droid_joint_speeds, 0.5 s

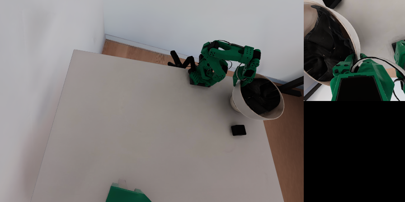R joints -69 -67 51 82 -3, 49 123 99, 15 36 -92, -43 -82 -39, 11. Camera 354 -361 549, -37 22 -90, -3 97 25

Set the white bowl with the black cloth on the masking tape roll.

[-0.04, 0.00, 0.00, 0.01, 0.02, 1.00]
